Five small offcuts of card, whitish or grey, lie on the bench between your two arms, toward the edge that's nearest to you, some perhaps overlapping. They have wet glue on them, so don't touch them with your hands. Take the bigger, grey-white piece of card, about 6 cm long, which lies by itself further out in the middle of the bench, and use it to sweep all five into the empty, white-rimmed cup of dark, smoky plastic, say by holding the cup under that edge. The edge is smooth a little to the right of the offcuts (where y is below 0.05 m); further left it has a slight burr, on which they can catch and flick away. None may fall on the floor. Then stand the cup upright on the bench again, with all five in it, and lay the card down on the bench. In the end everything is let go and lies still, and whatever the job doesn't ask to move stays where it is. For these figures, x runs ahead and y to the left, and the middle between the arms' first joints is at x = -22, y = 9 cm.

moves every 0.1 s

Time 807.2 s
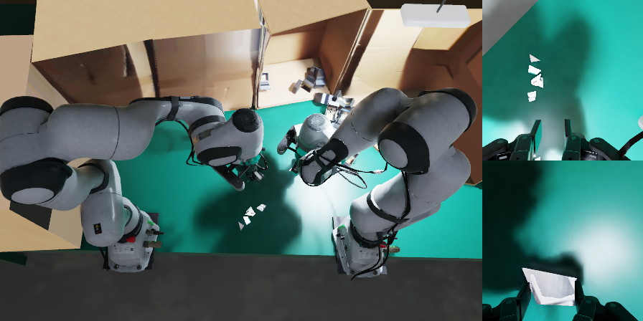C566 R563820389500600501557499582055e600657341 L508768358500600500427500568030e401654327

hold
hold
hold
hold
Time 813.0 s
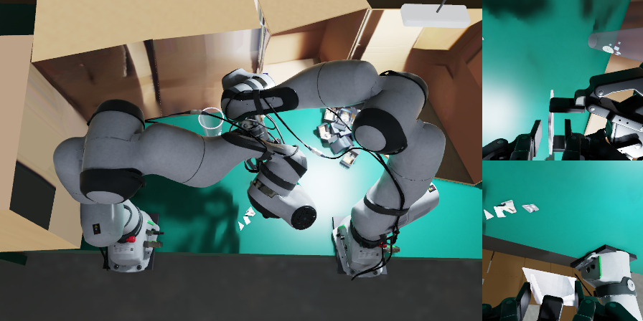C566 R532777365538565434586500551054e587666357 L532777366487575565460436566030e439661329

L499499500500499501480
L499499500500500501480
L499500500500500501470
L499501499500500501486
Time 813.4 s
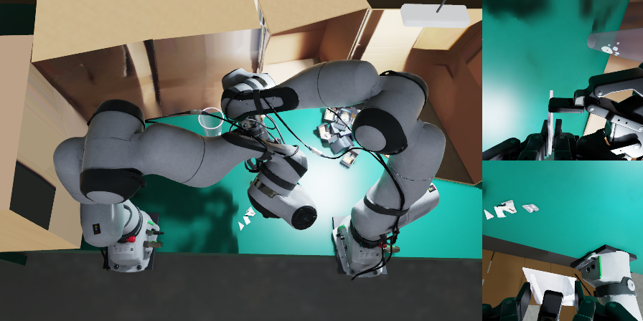C566 R532777365538565434586501550054e587666357 L532776366487575565461436566006e439661329

L499501499500500501490
hold
R501501499
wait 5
R501501499499499499518
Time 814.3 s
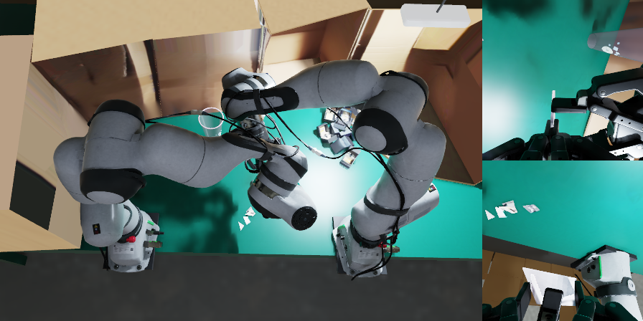C566 R531776365538565434586501550054e588665357 L532777366487575565461436566003e440661329

R501501499499499499518
R501501499499499499518
R500501500500499499511
R498499502 L503502497
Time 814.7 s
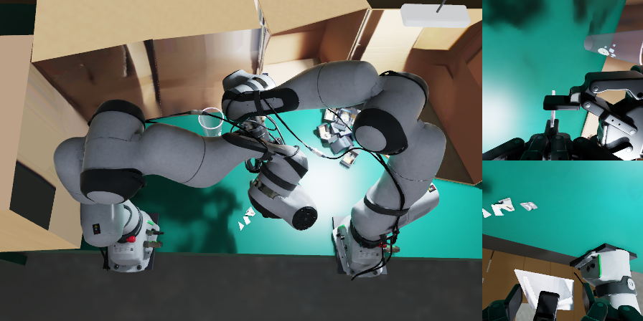C566 R533777364539564434586500551072e588665357 L531776367485574566461434565003e440661329

R496499504 L503502497
R496498504 L503502498
R496498504 L503502498
R496499504 L503503499
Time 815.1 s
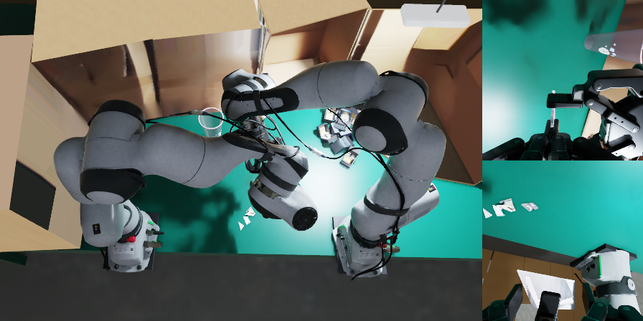C566 R532777364539564434586500551072e587665357 L531776366486574566461435565003e440661329

R498499503 L502503499
L501502500
R499499503 L500502500
R498497504 L499502501
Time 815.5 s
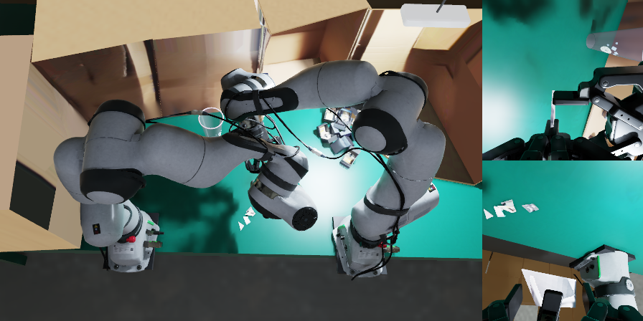C566 R532776365539565435586500551072e587666357 L532776366487574566461435566003e440661329

R495492509 L500499498
R493488513 L500496495
R491483518502501501500 L499489487498500500498
R491481520503502502500 L498483479
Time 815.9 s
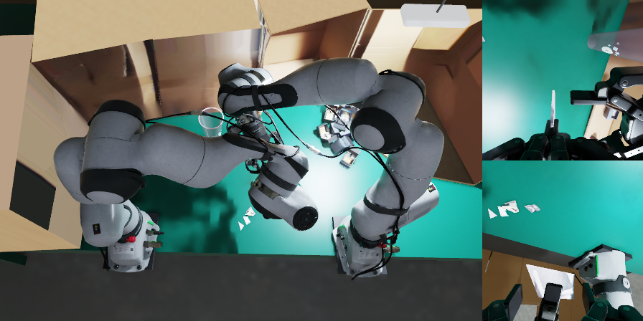C566 R529773368539565435585501552072e587666358 L533776365487575564461436567003e439661329

R494480519507503503500 L486482467493500499498
R498481516511504504500 L472483457488501498498
R500482516516505506500 L453490451482502497498
R500483517521505509500 L438497448478503496498
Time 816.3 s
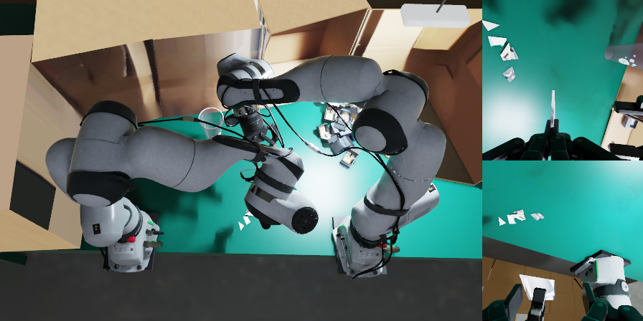C566 R526769374534572439586502551072e588665355 L529775351488585552461448576003e433659327

R494485523528507512494 L427505448476504495498
R490488527534508514494 L422510449476504494498
R486490531538509516490 L424515447478504494498
R483492534541510517495 L428519444480503494498
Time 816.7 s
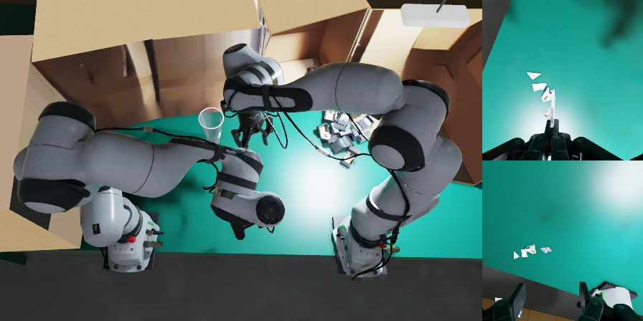C566 R518766384518591462589502546064e593659343 L512780333493596528462472588003e414655323

R482493534541509517491 L432524439481503495498
R482494533540509517495 L435528435482502495498
R482494534540510517490 L441527440484502496498
R481494536540510517495 L446525446485502496498
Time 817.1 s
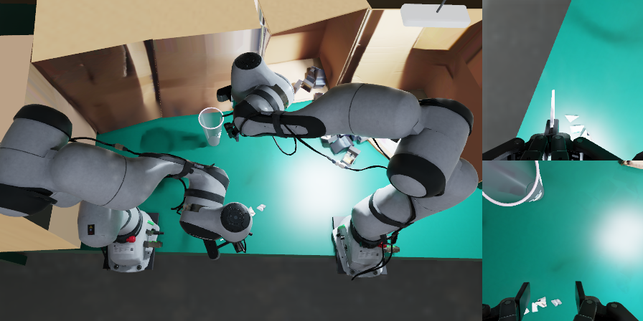C566 R507764395497600499591503541054e598656329 L497789312497600509463490593003e402655322

R482494536539510517491 L458517461489502497498
R483493535537510518500 L468511474492501497498
R484494535536510518491 L479503488495500498498
R488494536533510516495 L486499496497500498498
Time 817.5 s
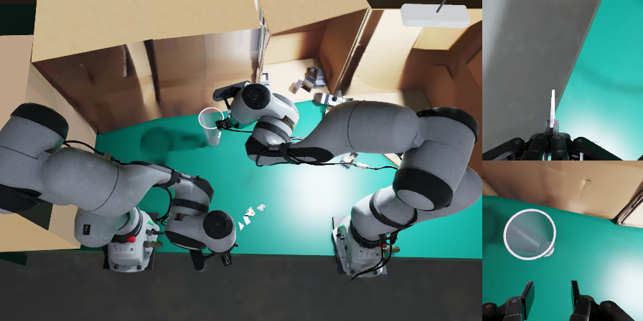C566 R496763406480591537593506537044e599655323 L490794303498600501464498593003e399655323

R495496527524508513500 L490497500
R496503525518506511500 L491496501e485502512
R497507523514505508500 L490496500e485502512
R496509520511505508500 L490497500
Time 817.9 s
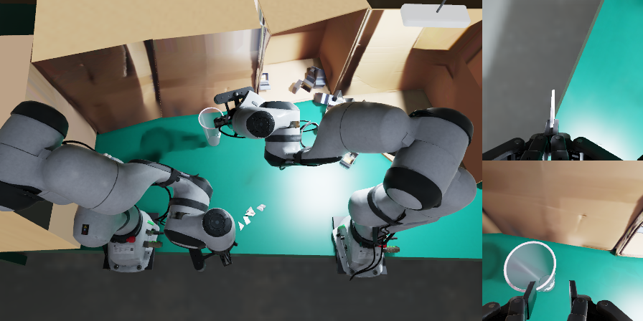C566 R493763413474578557594506534042e596656325 L489793303499600500464500593003e398655324

R494514517505503507500 L491497502
R492518515501502506500 L494497503
R493518511498501504500 L497498503
R494518508496502503500 L500499503
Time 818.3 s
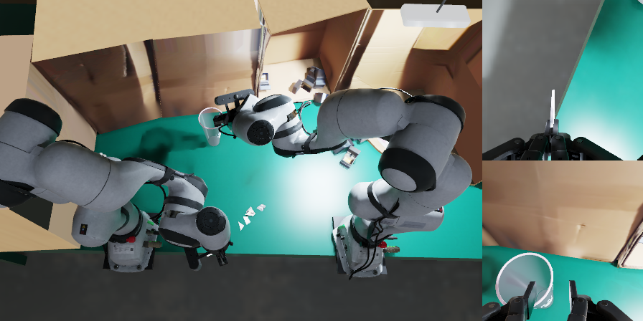C566 R492766418472573562594507533042e595657334 L487793303500600499465501594003e394655326

R495514503495501503500 L501500502
R497510500496501503500 L502501501
R499507498498501502500 L502501500
R502505497 L502501499
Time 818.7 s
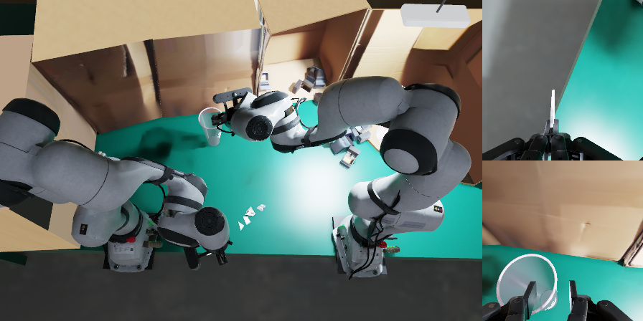C566 R490768419471575560594510534042e597658342 L487792304501600500465500594003e393655326

R504505497 L502501499
R504505496 L502501498
R504505496 L502501498
R505505497 L502501498
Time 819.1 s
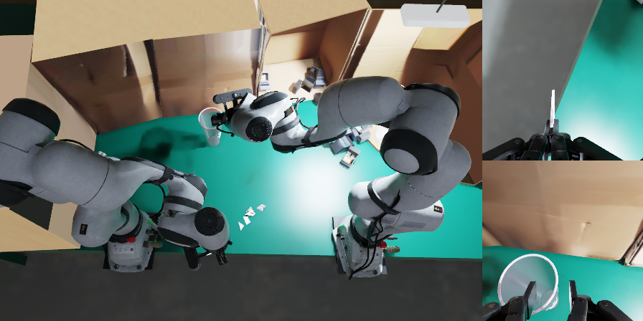C566 R490768419471574560594511533042e597658342 L487792304501600500464500593003e393655326

R505505498 L502501499
R504503499 L502501499
R502501499 L501502499
L501502499
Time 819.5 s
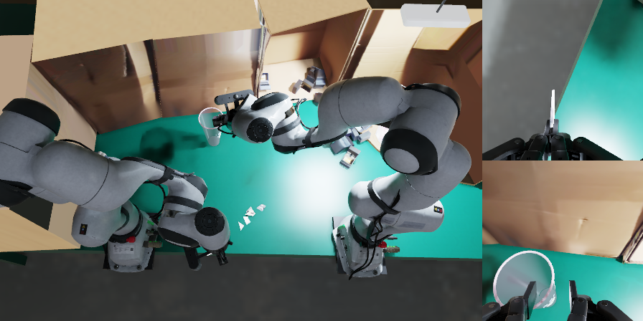C566 R491769419471575560594510532042e597658342 L487792303501600500464500593003e393655326

L500502499
L500502499
hold
hold
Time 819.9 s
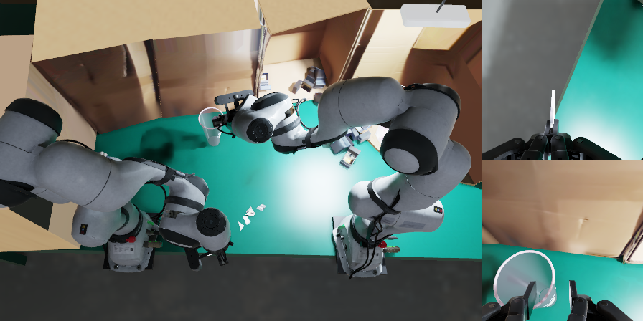C566 R491769418471575560594510532042e597658342 L487793303500600500464500593003e395655326

hold
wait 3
R499501503
R498504506
R496510511
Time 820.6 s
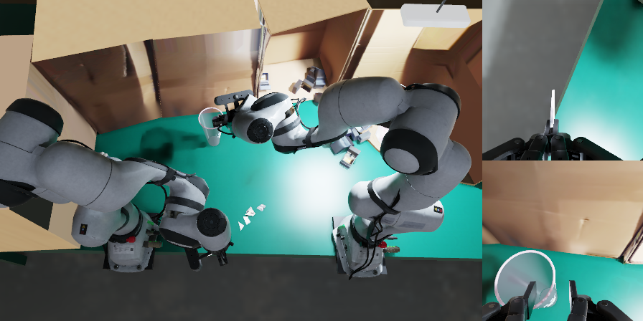C566 R491769419471574560594510533042e598658343 L487793303500600500464500593003e395655326

R493516516
R489522519
R484527520496500501500
R483530518495500501500
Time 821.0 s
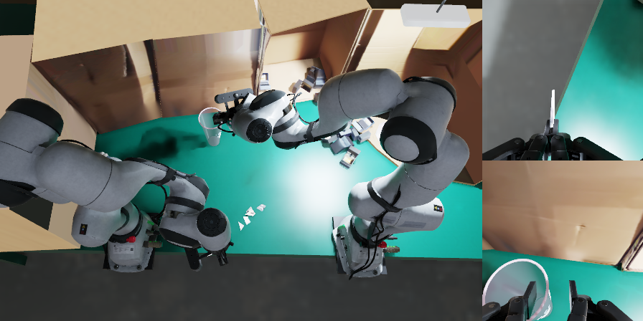C566 R491772424472573562594509532042e599660350 L487793303500600500464500593003e395655326

R483531516495500501500
R484527512496500500500
R486523509
R488517505498500500488
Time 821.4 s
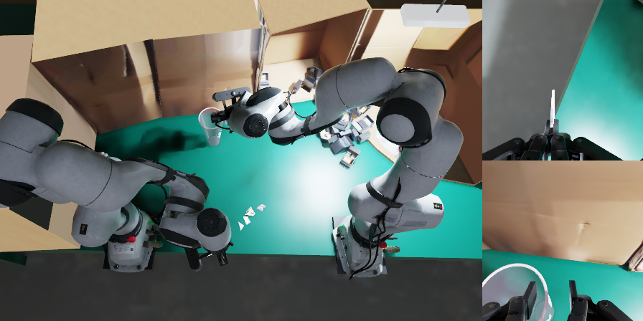C566 R489777427471575560594511532041e599664360 L487793303500600500464500593003e395655326

R491513503499500499488
R493510502500500499489
R494509502
R494509502
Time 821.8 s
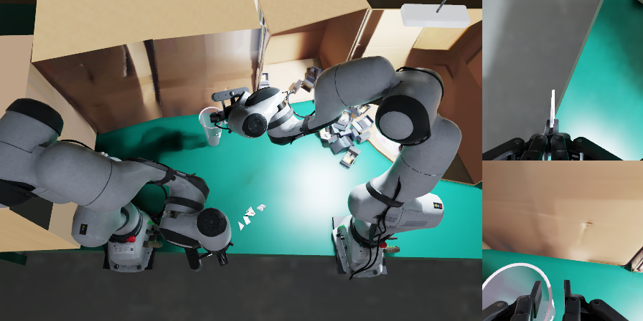C566 R488778427471575560594511532030e599665362 L487793303500600500464500593003e395655326

R495509502
R495509501
R495507500
R497505501
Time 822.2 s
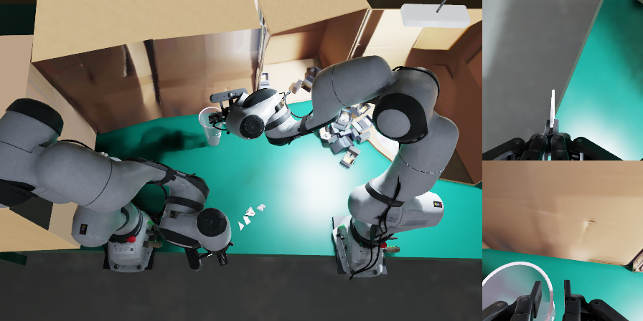C566 R487780427472575560594510532030e598666363 L487793303500600500464500593003e395655326

R499502501
R500500501500500500470
R501498500500500500470
R501497500500499500472
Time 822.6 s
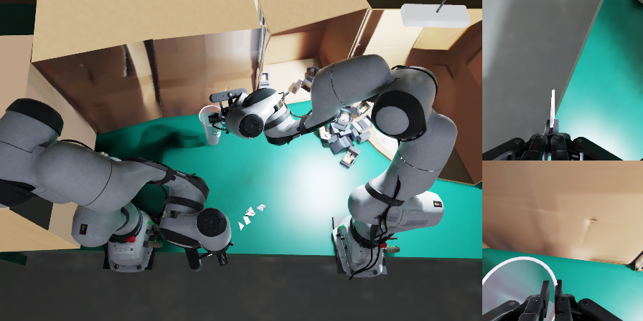C566 R486780428472575559594511531010e598667365 L487793303500600500464500593003e395655326

R501497499500499500489
R501497499500499500492
R501497499500499500492
R501497499500499500493
R502497499
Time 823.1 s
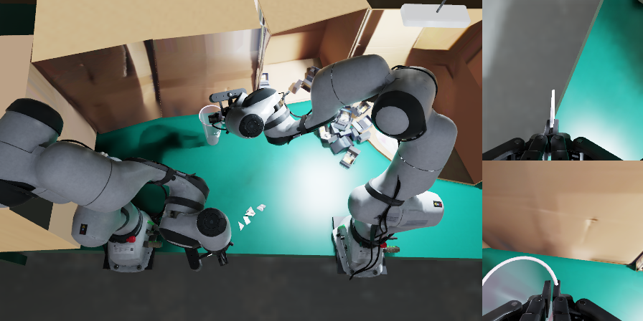C566 R486780428471575559594511532007e598667365 L487793303500600500464500593003e395655326

R502498500
R503498500
R503498501
R503498501
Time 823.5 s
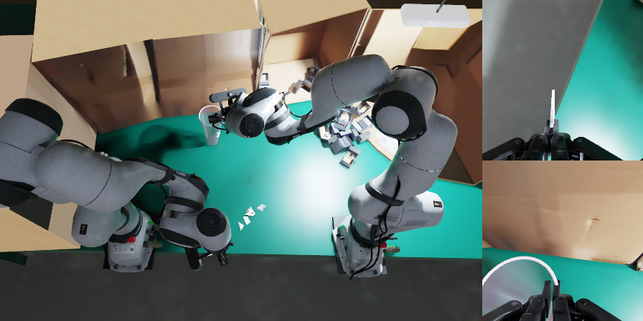C566 R486780428471575559594512532007e598667365 L487793303500600500464500593003e395655326

R503498501
R502498500
R502498499
R502499498
